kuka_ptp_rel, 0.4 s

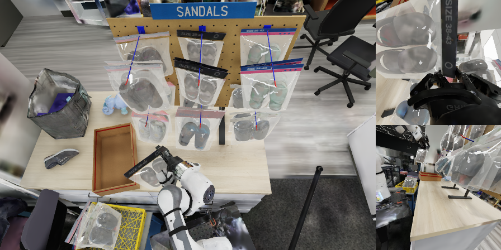R joints -8 -53 6 -151 64 150 24, 464 36 482, 86 37 -36, 35 11 93, 45. Camera 10 -1 1447, 48 -12 -87, -35 -94 -6

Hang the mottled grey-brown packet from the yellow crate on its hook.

PTP_REL {A1 -8.43, A2 -0.07, A3 -0.15, A4 5.38, A5 -5.19, A6 0.15, A7 7.56}
GRIP(5.6)
